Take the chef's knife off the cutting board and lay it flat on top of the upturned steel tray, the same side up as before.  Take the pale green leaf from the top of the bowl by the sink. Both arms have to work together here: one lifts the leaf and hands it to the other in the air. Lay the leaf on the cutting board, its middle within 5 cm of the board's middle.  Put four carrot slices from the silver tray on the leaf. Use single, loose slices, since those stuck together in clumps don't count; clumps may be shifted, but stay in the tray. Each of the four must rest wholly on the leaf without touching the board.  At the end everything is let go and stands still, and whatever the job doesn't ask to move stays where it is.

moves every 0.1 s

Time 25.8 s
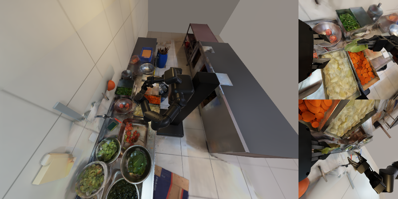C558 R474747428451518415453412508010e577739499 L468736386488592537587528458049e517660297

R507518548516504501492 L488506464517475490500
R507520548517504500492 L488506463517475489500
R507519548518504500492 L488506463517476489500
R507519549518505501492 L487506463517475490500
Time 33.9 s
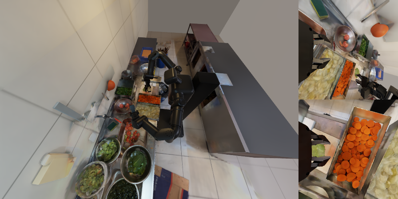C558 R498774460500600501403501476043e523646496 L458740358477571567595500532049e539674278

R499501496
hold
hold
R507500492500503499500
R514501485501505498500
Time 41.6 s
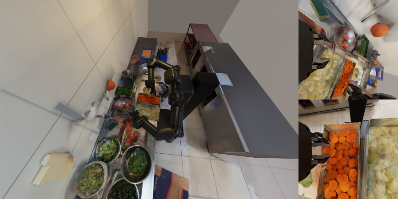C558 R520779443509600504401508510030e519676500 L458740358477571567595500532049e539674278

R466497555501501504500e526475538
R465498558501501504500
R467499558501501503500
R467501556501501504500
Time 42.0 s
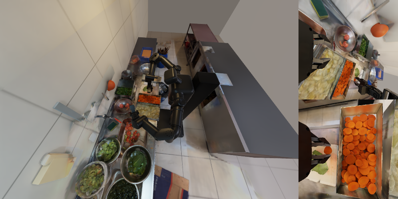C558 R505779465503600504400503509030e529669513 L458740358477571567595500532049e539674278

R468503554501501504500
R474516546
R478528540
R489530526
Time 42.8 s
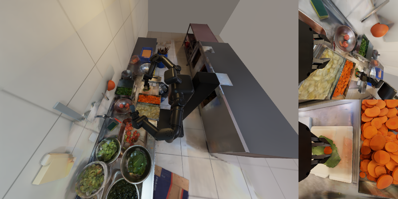C558 R494791484501600505401500510030e533672517 L458740358477571567595500532049e539674278

hold
hold
hold
hold
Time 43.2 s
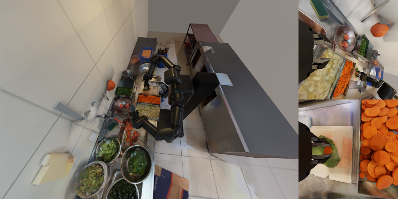C558 R494792484501600505401500510030e533672517 L458740358477571567595500532049e539674278

hold
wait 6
R500500501500500500514
R500500500500500500514
R503492497500499500511
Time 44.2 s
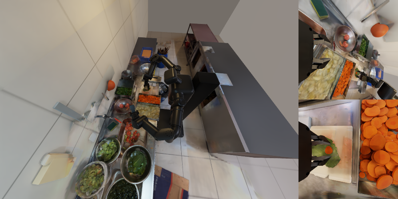C558 R494791484501600505401500510041e533671517 L458740358477571567595500532049e539674278

R506485494500498500500
R512472486500495501500
R517464480500493501500
R525470469499483501500
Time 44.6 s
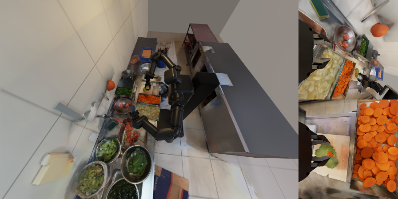C558 R500781477499600505400499501043e534666517 L458740358477571567595500532049e539674278

R531481463499476501500
R540492457500472500500
R542497454501470500500
R546500451501469500500
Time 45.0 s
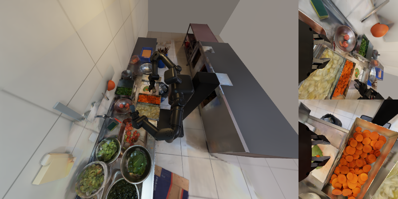C558 R515778460496600505407498463043e528662510 L458740358477571567595500532049e539674278

R546500451500470500500
R545503452500472499500
R543505454500474499500
R535512464500485499500
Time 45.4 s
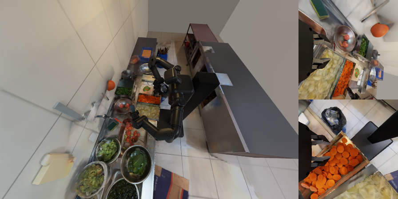C558 R530779442494600504426498433043e515667493 L458740358477571567595500532049e539674278

R526518475499495499500
R515517487
R507511495e496510491
R501505500e498500494
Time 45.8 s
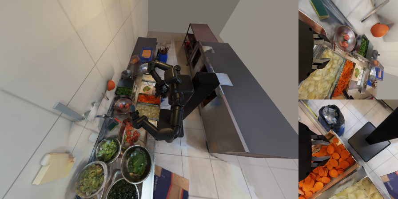C558 R535784437495600503428498431043e512676487 L458740358477571567595500532049e539674278

hold
hold
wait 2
R499504500500500502500
R499508500500500504500
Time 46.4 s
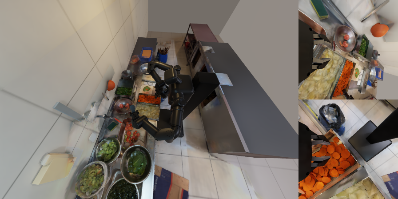C558 R534785437492600503428496431043e512677486 L458740358477571567595500532049e539674278

R501511501500500503500
R502512500499500502500
R500511501
R501510501
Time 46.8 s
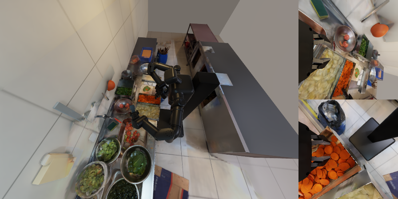C558 R534790437489599502428494431043e512682485 L458740358477571567595500532049e539674278

R500507500
R501505500
R501502500
Re499498496
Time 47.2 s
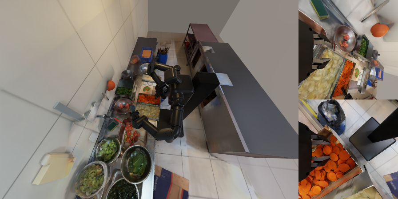C558 R534791437489599502428494431043e512683485 L458740358477571567595500532049e539674278

Re499497496
hold
hold
R500500500500500500480
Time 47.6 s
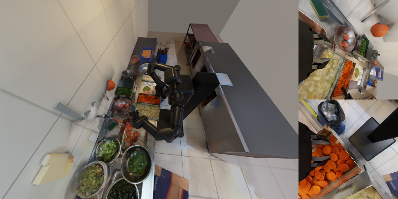C558 R534791437489599502428494431040e511682484 L458740358477571567595500532049e539674278

R500500500500500500480
R500500500500500500486
R500500500500500500489
R500500500500500500489
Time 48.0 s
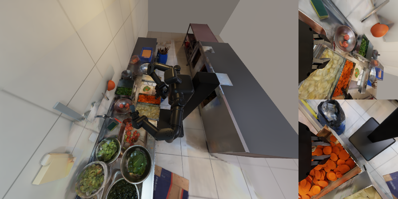C558 R534791437489599502428494431035e512682484 L458740358477571567595500532049e539674278

R500500500500500500489
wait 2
R498493503500501500490
R495486507500503499490
R489474515500506499492
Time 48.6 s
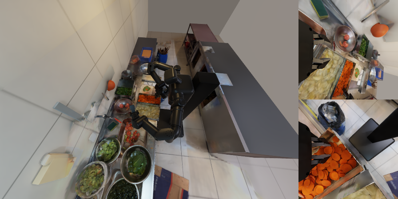C558 R534789439490599503427495432030e512679486 L458740358477571567595500532049e539674278

R484466522499508500494
R476472532498517500494
R500500500500500500494
R500500500500500500504
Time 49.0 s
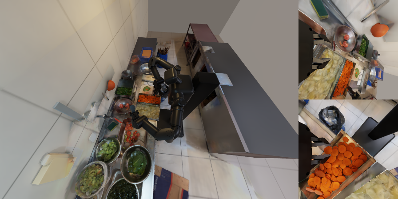C558 R530781445491600503420495440030e517668496 L458740358477571567595500532049e539674278

R506497499498501497500
R494495506500504501500
hold
hold
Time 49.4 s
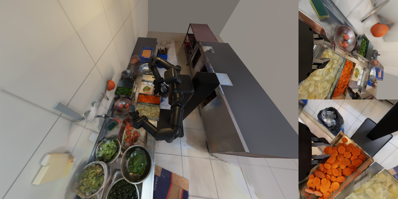C558 R529780446492600503418495442030e517668497 L458740358477571567595500532049e539674278

hold
hold
hold
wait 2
R494499510499504499500
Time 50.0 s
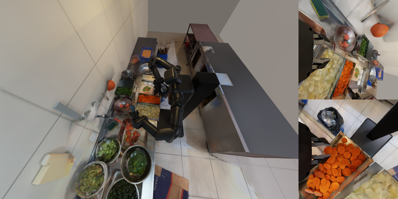C558 R530780446493600502418495443030e519667499 L458740358477571567595500532049e539674278

R488499519499509499500
R473498538499519500500
R466497550499526499500
R460496559499529499500
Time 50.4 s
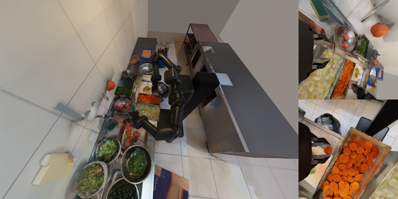C558 R521780461497600502406498467030e530662512 L458740358477571567595500532049e539674278

R459495558498529499500
R460497557498530499500
R462499554499530499500
R469514545499519500500
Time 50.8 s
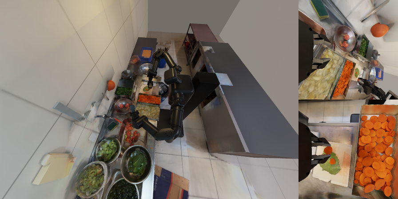C558 R506780483499600500400499505030e543662523 L458740358477571567595500532049e539674278

R474527536499509501500
R490531523500504499500
R496527513e488512494
R499517503
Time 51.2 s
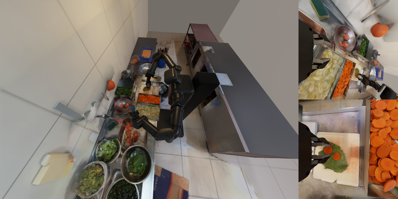C558 R501789490499600499401499510030e542666523 L458740358477571567595500532049e539674278

R500510503
R501504501
hold
hold
